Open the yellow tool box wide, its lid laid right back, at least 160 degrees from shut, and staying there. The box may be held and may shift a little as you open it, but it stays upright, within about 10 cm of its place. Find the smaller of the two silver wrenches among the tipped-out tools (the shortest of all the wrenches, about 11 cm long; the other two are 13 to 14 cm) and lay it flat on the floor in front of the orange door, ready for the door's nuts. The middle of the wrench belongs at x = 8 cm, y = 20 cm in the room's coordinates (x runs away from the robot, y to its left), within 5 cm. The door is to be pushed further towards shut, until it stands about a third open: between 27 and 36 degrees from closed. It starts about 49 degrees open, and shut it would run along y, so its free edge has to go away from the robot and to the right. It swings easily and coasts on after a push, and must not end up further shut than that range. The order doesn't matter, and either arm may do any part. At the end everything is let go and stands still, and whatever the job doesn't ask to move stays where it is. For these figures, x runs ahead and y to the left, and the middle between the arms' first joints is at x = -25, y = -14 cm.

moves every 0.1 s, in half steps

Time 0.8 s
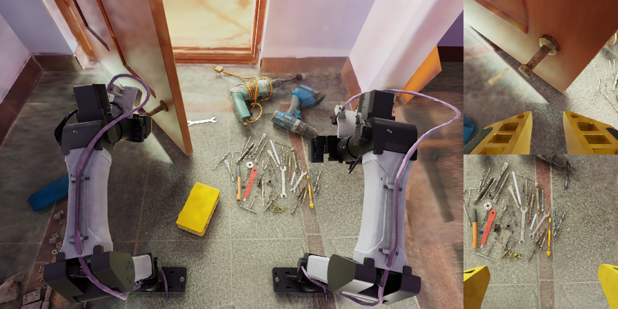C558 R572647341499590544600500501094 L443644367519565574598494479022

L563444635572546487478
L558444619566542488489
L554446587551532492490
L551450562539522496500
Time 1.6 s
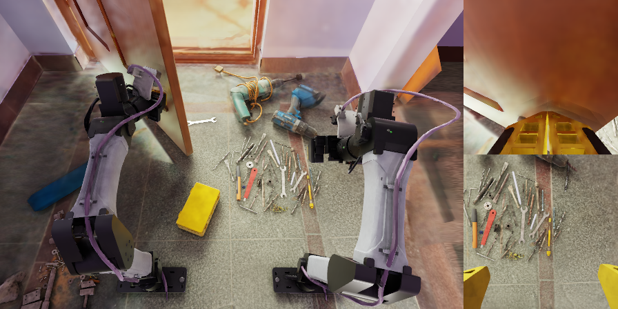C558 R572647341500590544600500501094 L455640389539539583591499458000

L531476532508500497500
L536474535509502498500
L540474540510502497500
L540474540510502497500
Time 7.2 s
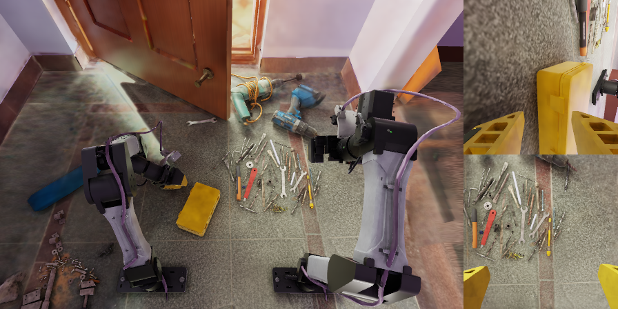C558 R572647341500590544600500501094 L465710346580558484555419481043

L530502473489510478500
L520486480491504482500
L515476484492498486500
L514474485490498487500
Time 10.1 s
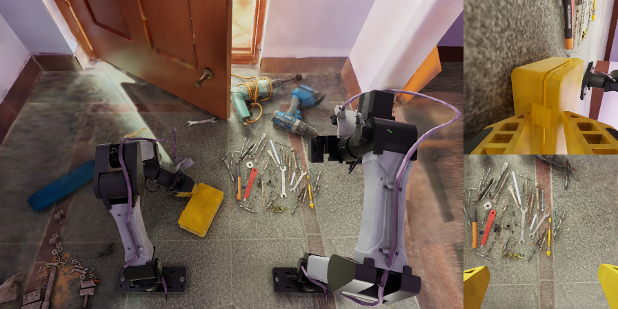C558 R572647341500590544600500501094 L476711340584549477546413484028

L500496507504498502495
L499498506503500500495
L500500503502500499495
L500494500503500508505
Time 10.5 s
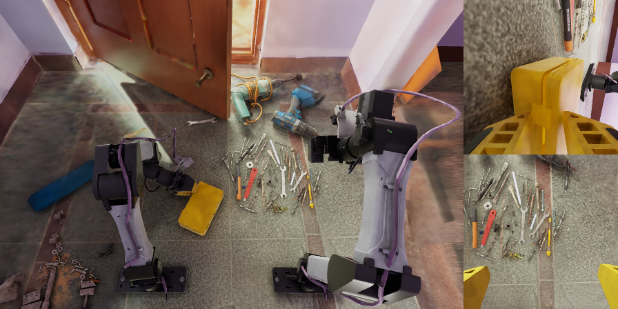C558 R572647341500590544600500501094 L476710340584550478547414483028

L500486500506500515500
L502478499509500523500
L499478496509500528500
L498484491504500532500
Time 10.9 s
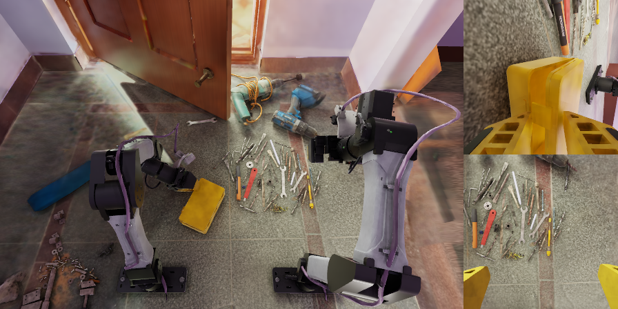C558 R572647341500590544600500501094 L477705341579559483554420475028

L496490491502498533500
L494498489499498528500
L491504492498496524500
L490510493495496516500
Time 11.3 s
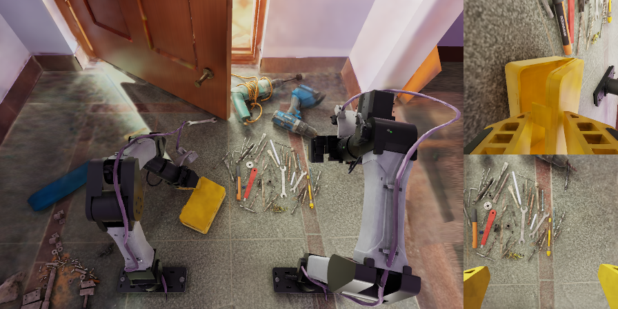C558 R572647341500590544600500501094 L477702341572567485562427473028

L490514493494498512500
L492512493494498509500
L492512493496500508500
L494510495498500507500
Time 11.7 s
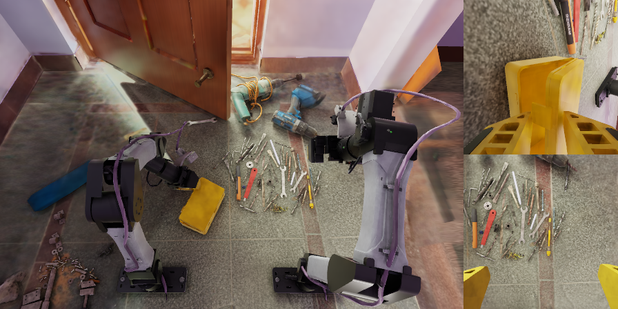C558 R572647341500590544600500501094 L477703341571569485565428474028

L494508495
L498506497
L499502498
hold
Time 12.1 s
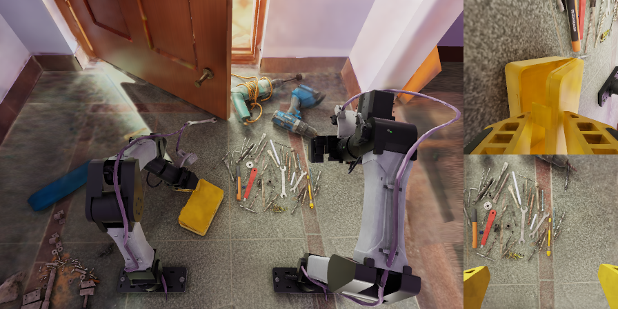C558 R572647341500590544600500501094 L476704340569570484566429475028

hold
hold
L503492500504500509500
L506484498507500520500
L512470496515500537500
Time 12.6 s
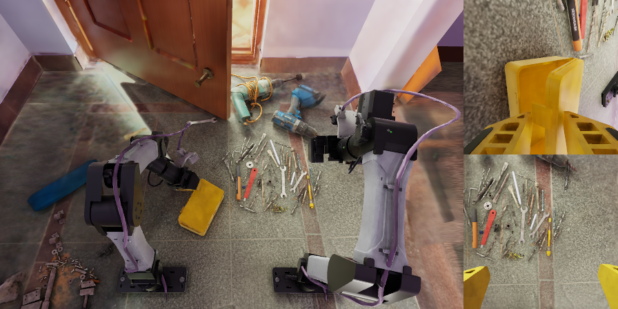C558 R572647341500590544600500501094 L477702340565575485570434472028

L514462495518498549500
L518462494521496559500
L515464497522492566500
L516470501523488572500
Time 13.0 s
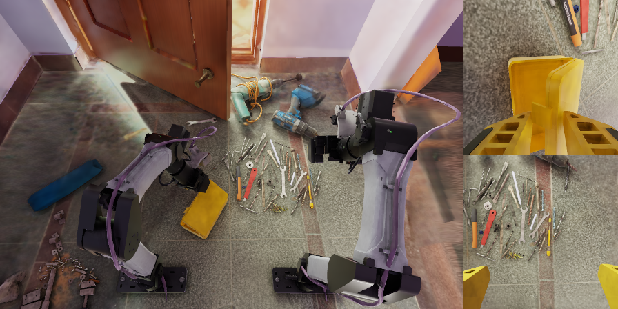C558 R572647341500590544600500501094 L483695336541591493583459461028

L515468507527484574500
L515468507530482577500
L512470503533482578500
L514474505534482579500
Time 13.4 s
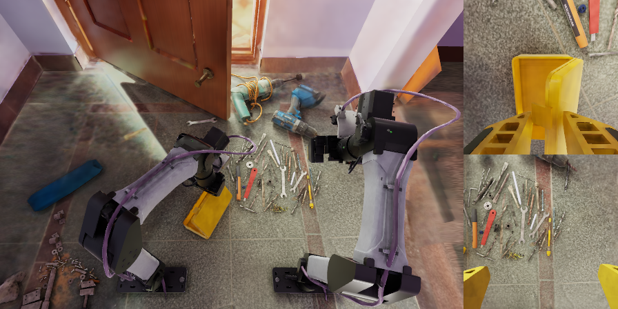C558 R572647341500590544600500501094 L491690333509599508590495456027

L512484506534482579500
L512496506532480581500
L510496503535482581500
L505494504536484575500
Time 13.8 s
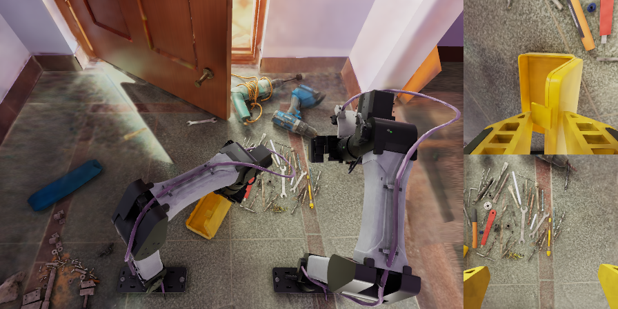C558 R572647341500590544600500501094 L500689331475595521586531460027

L501492504534486569500
L489500508529488556514
L481504511525492544500
L478512514523498528509
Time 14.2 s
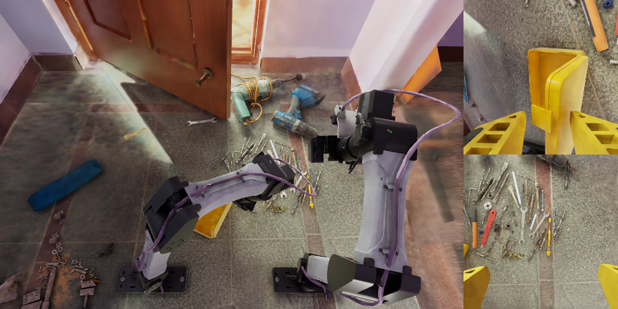C558 R572647341500590544600500501094 L502690329455584529578553467040

L486516515522504516500
L510526507525510507500
L540528503529516496500
L550536508534518489500
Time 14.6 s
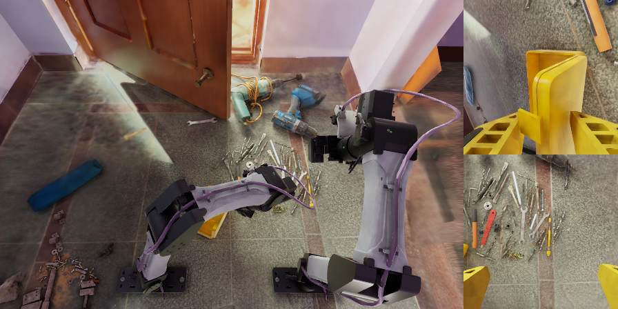C558 R572647341500590544600500501094 L503695327454580538574558467040

L548548512535518484500
L539558516532514486506
L540558520528510487506
L540554520523504488500
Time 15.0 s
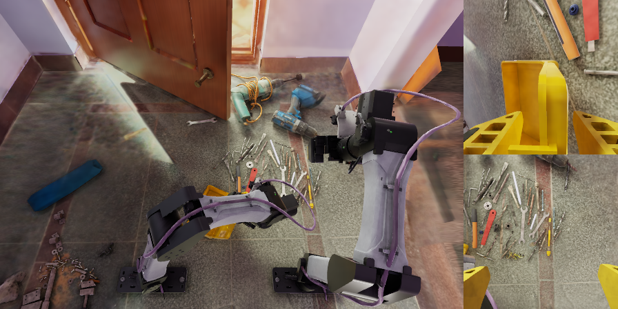C558 R572647341500590544600500501094 L508704326463579548576556466046

L533556518518502494500
L532546509514500499500
L532532503511500504500
L534496489511500504500
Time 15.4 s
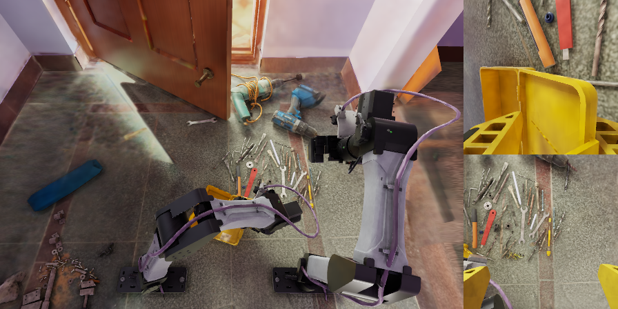C558 R572647341500590544600500501094 L513709325466579550577554467046

L539464481511498504500
L522432489503498490500
L500416500496496481500
L478408514487496470500
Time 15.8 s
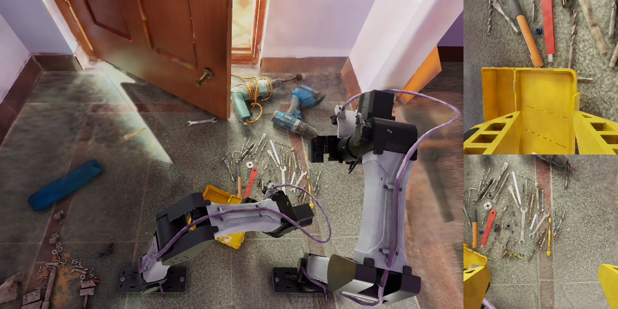C558 R572647341500590544600500501094 L519700322475583550582546467046

L475398526483496460500
L478420524485500466500
L485450516485504476500
L496486508488506491500
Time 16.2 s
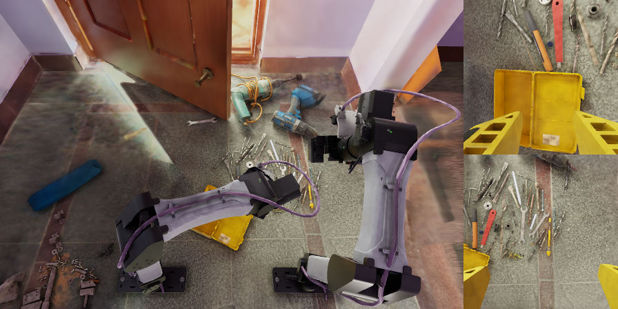C558 R572647341500590544600500501094 L516685325492589544591525467046

L502504506493506498500
L503506508
L502504509
L500504513
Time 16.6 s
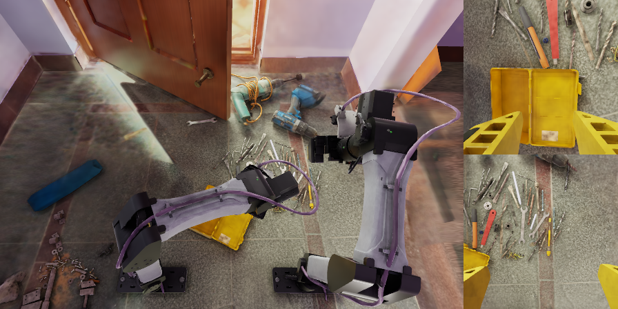C558 R572647341500590544600500501094 L516685324493591541590523464046

L500504513
L498504511
L499502508
L500502507
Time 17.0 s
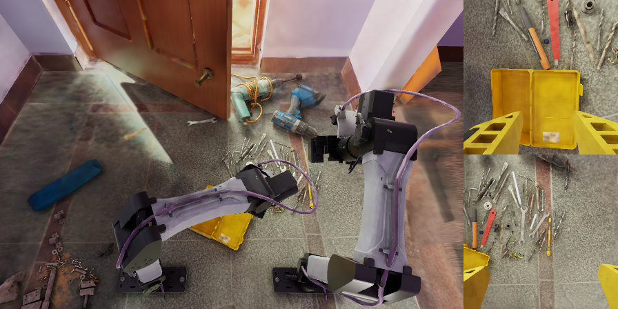C558 R572647341500590544600500501094 L516685325493591541590523463046

L499502506
L499502506
L498502504
L498502504
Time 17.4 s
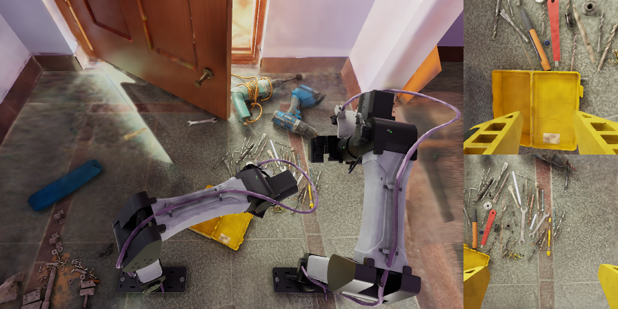C558 R572647341500590544600500501094 L516685325493590542590524464046

hold
hold
hold
hold
hold
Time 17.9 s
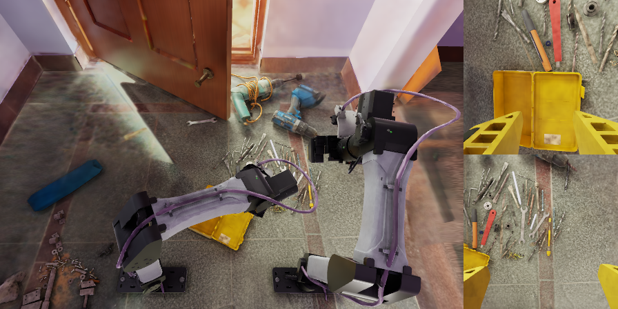C558 R572647341500590544600500501094 L516685326493590543590524464046

hold
hold
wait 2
L476492505498496497500
L452482513496492495500
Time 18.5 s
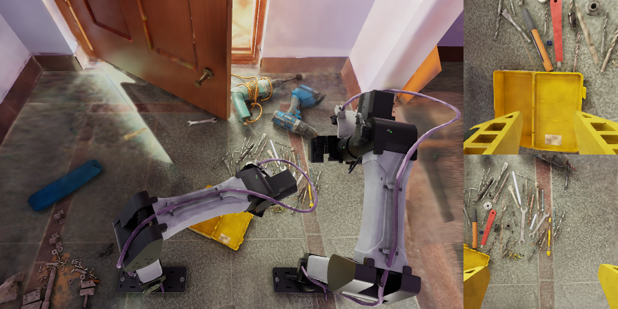C558 R572647341500590544600500501094 L514686327491590542590525465046

L413464524494488489500
L390442526496486481500
R499524508500510500491 L370428526494484475500
R496546515500518500491 L363428524492486476500
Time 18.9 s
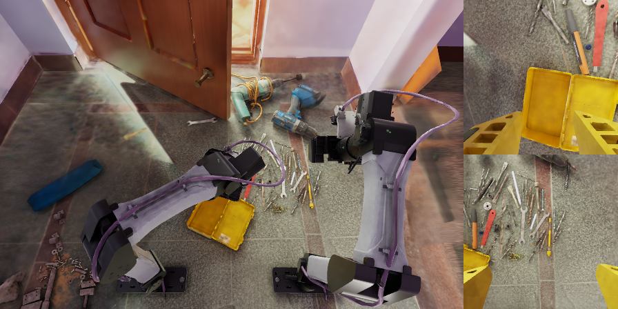C558 R572650341500590543600501500088 L495678334492591541596518478046

R493584528500534500479 L361436518491486477500
R494600542503546498484 L361444511487486480500
R499616556508558497474 L360448496489484481500
R503622568512568496481 L363446489491482482500
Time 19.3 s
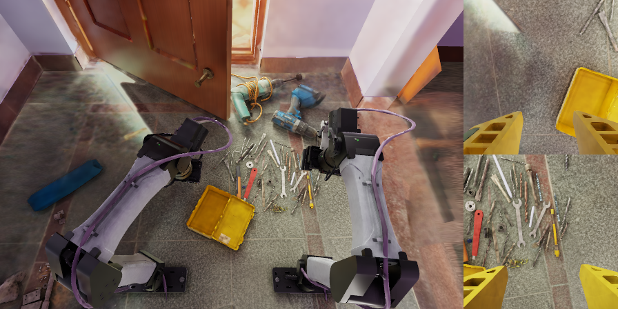C558 R569670343507593535598500482058 L467671339492593536599510496046

R505626574515572494473 L367440479499476481500
R505630578515574494482 L368434473505472484500
R510618570515562494485 L371436461508466487500
R512604560518550494494 L371440453510462490500
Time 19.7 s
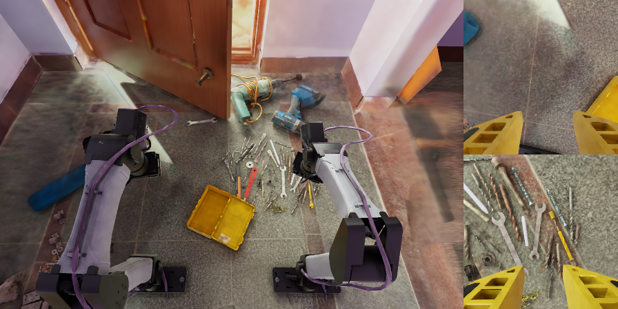C558 R568693350519594530589497454032 L440663336487593534597506522046

R516584548518532494500 L372444445512456493500
R513574540516520495500 L372446441515452497500
R509558533514512495500 L374444441516452498500
R507546527512506496500 L377444444517452500500
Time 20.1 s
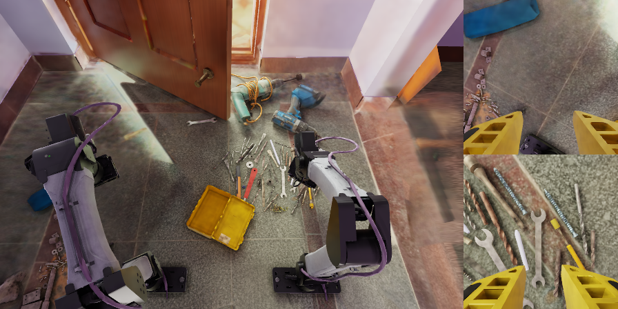C558 R569706354523592531584498445031 L414656325474592531584505555046

R508524521509504496500 L394448457518458501500
R507510517506504495500 L407458469516464501500
R507504512504504495500 L437468485514478499500
R508504507502504496500 L455470493514486499500
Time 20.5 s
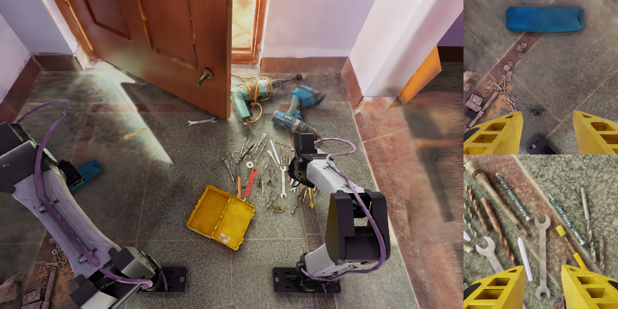C558 R569707356523591534583500444031 L397652317466591526568504574046

R507504502 L484474505513496500500
R507504502 L498476511513502500500
R506504501 L506480515513506500500
R504504499 L508482514513506500500
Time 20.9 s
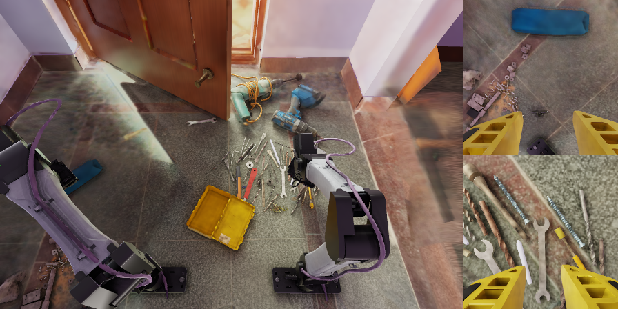C558 R570708356524591534583499443031 L395651317466590526566503575046

L508482514511504502500
L508482514511504502500
L505482514511504502500
L504484509508502501500
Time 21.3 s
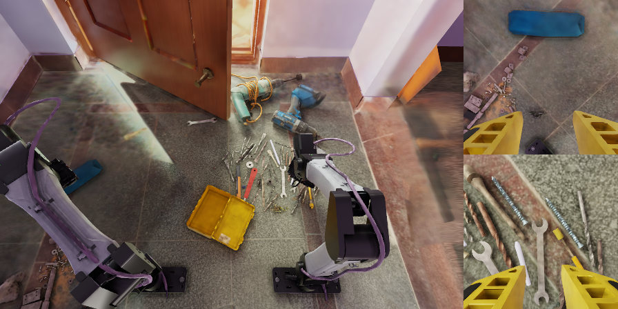C558 R570708356525591534582499443031 L396650318467590529567501574046

L503488508507502502500
L502492503
L501496502
hold
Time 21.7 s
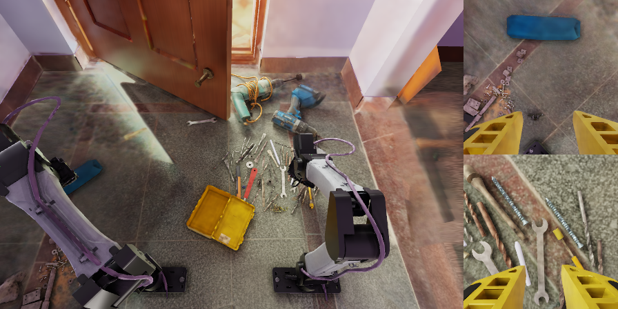C558 R570708356525591534582499443031 L396649318466589531567500574046

hold
hold
L499504498
L499504498
L499504498
L499504498
L499504498
L500504500
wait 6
R498518501
R498536501
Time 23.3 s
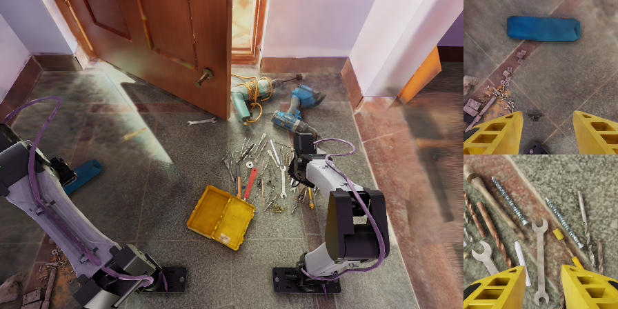C558 R570709356525591534582499443031 L396649318466589531567500574046

R498548501
R498550504
R498538511
R498528514
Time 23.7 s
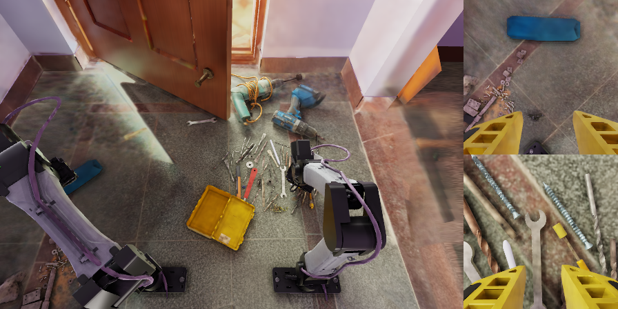C558 R570716355525591533582498443031 L396649318466589531567500574046

R498524514
R499522508
R498516507
R499510506
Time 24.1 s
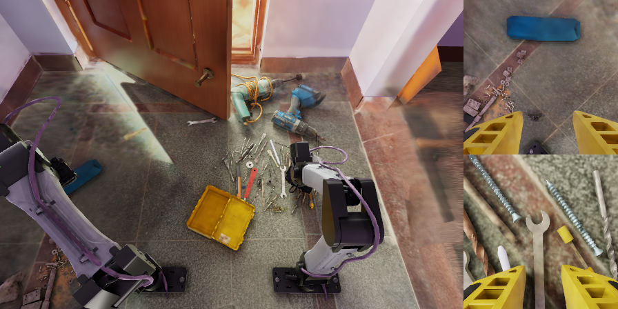C558 R570719356525591534582499443031 L396649318466589531567500574046

R498506504
R500506503
R498506501
R500506500
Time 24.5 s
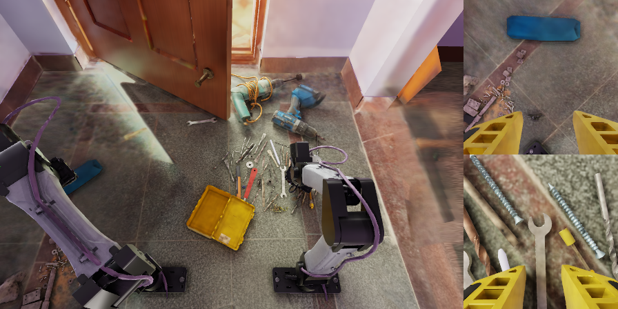C558 R570719356525590535582499443031 L396649318466589531567500574046

R499506498
hold
hold
R499504498499500498469
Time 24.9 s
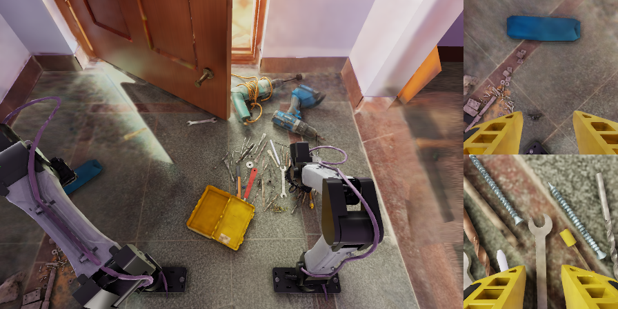C558 R570719357525590535582499443025 L396649318466589531567500574046

R499504498499500498469
R500504497497500500482
R500504497497500500482
R500504497497500500482
R500502497
R500502497
R500502497
R500502497
R500502497
R500502497
R500502497
R500502497
R500476497
R500450497
R499400498
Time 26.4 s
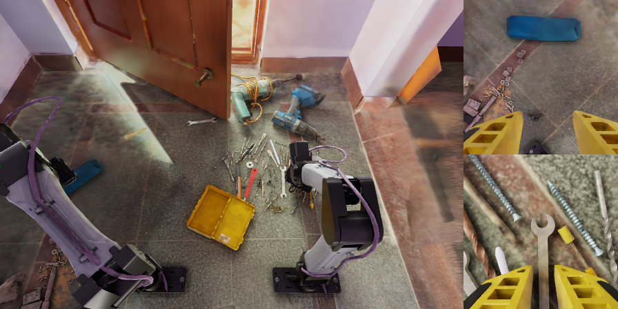C558 R570718355525591532582497443018 L396649318466589531567500574046

R497356502
R459332508510486500490
R420340499508474501490
R373396482503458500490
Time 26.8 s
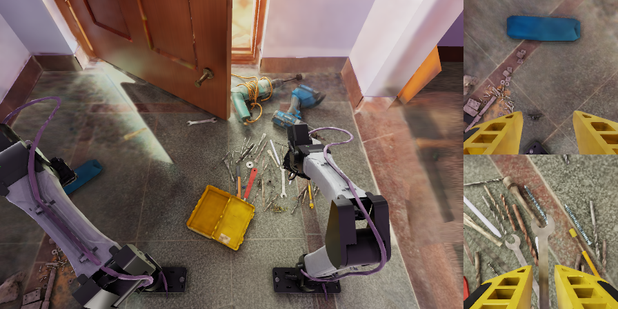C558 R561696359521590539588500452018 L396649318466589531567500574046

R351438473497452500490
R342462475500448500490
R340462486504448502490
R338460500508448504490
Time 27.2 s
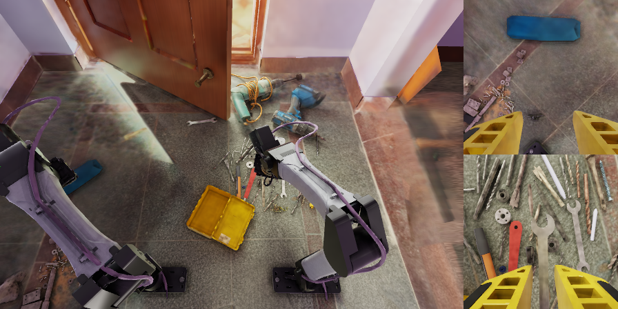C558 R534693354510591541598498481018 L396649318466589531567500574046

R334464504508446504490
R330466502508444504490
R327468498509442506490
R328470496509440506490
